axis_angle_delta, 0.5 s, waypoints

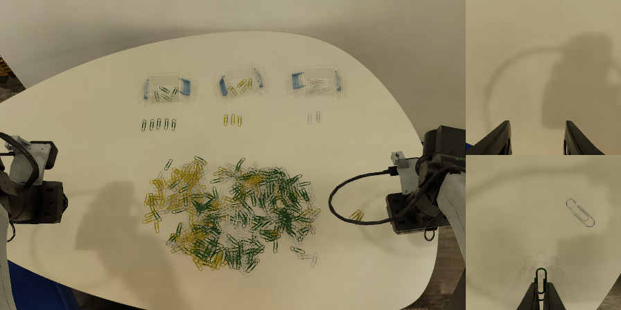R 261 -290 40, 7 -2 -100, 13 -99 3, 7. L 265 349 129, 33 -1 -94, 0 -100 0, 40. Camera 3 -5 853, 44 4 -90, 2 -100 -4

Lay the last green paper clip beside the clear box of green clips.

right position: 0.8 -0.2 1.4; rotation: -0.14 -0.99 0.00 2.2; gripper: 0.6
left position: 0.0 0.0 0.0; rotation: 0.22 -0.07 0.97 0.1; gripper: 4.0
